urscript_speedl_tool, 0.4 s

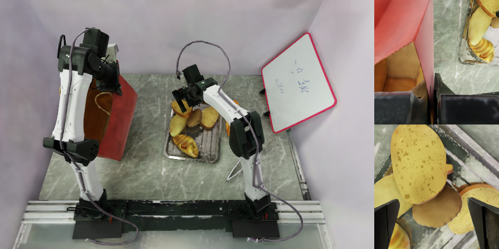R 39 864 628, -24 85 46, 84 -5 53, 86. L -232 649 524, 14 88 46, 99 -17 2, 3. Camera 971, 2 86 51, 100 -3 0

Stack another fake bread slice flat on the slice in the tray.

speedl(in_tool([0.018, -0.017, 0.024, 0.01, -0.06, -0.01]), a=5) # right
rq_move(0) # right
speedl(in_tool([0.000, 0.000, 0.000, 0.00, 0.00, 0.00]), a=5) # left
rq_move(255) # left
